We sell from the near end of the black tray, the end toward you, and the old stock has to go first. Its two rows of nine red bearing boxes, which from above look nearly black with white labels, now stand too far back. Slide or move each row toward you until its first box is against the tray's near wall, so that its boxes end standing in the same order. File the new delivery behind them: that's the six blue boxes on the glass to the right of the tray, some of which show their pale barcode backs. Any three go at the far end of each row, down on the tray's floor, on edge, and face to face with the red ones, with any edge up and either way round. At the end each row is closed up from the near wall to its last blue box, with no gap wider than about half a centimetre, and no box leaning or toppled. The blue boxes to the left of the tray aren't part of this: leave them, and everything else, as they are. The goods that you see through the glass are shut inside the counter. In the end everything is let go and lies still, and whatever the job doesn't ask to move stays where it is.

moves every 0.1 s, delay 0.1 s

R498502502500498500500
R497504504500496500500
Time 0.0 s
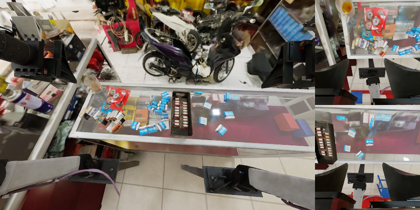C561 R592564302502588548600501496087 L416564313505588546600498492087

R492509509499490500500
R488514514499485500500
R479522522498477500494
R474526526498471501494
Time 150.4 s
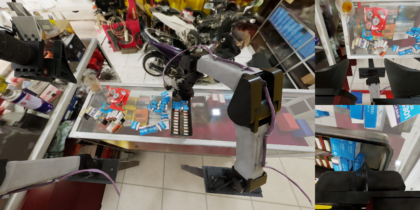C561 R534632325470592474501527596000 L416564313505588546600498492087

R492500487491500503500
R492494487496500502500
R491492486498500502500
R492492486497501502500
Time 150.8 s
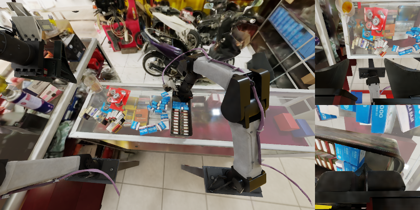C561 R534634324469590469501532595000 L416564313505588546600498492087

R494492487497501502500
R494492487497501501500
R494492487497501501500
R494492487497501501500
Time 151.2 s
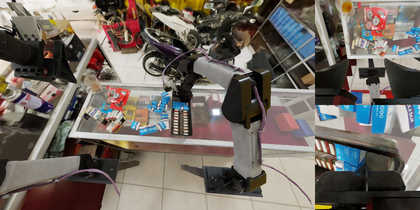C561 R534634324469590470501532595000 L416564313505588546600498492087

R494492487496501501500
R494492487496501501500
R494492487497501501500
R494492487497501501500
R494492490498501501500
R495491493499501501500
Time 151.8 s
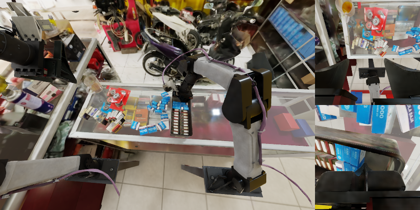C561 R534634324469590470501532595000 L416564313505588546600498492087

R496490501504501501500
R497488510508501501500
R498474512514501501500
R498460514519500501500
R499443509520500500500
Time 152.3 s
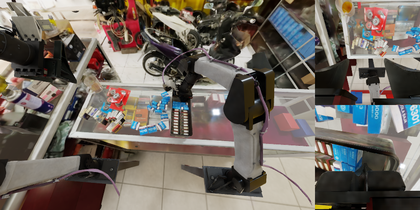C561 R534632326468592478501524597000 L416564313505588546600498492087

R498431505521500500500
R497430494517502501534
R496435484513505502534
R497447477508508503540
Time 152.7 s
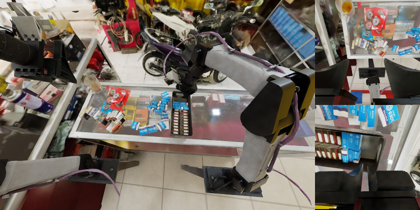C561 R534613328467594496501505600033 L416564313505588546600498492087

R498457473504510503540
R498469476502509503540
R497476481501507503527
R497483486501504502511
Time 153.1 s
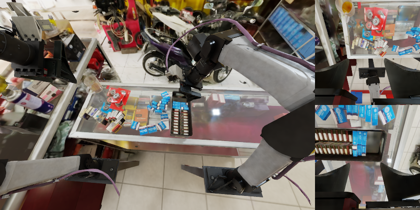C561 R534604322465594502509502600083 L416564313505588546600498492087

R496486490501503502500
R496487491
R496487492
R496487492
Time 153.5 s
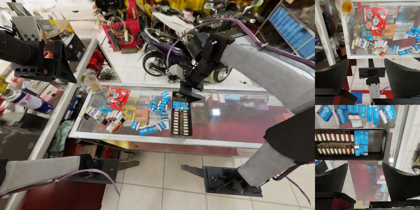C561 R534604321465594501511503599087 L416564313505588546600498492087

R496487492
R496487492
R496486492
R496486493
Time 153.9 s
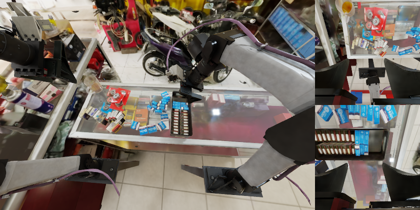C561 R534604321466594501511503599087 L416564313505588546600498492087

R496486493
R496486493
R496486493
R496486493
R496486493
R496486493
R496488494
R497493496
R498499497
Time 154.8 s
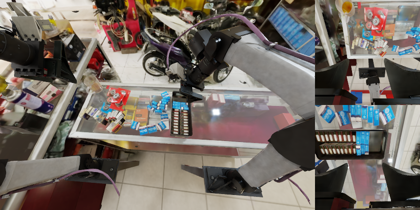C561 R533600320464593504512500599087 L416564313505588546600498492087

R499501498
R499501498
R499501499
hold
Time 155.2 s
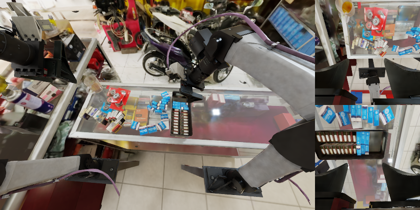C561 R533600320464593504512500599087 L416564313505588546600498492087

hold
R499501499
hold
hold
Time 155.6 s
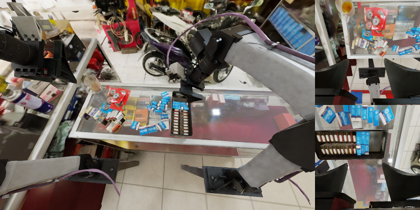C561 R533600320464593504512500599087 L416564313505588546600498492087

hold
hold
hold
hold
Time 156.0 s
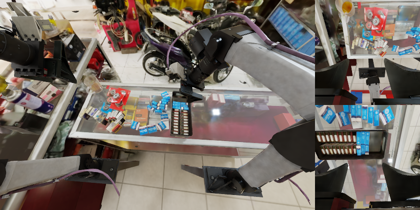C561 R533600320464593504512500599087 L416564313505588546600498492087

hold
hold
hold
hold
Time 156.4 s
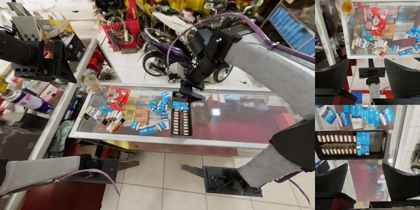C561 R533600320464593504512500599087 L416564313505588546600498492087

done
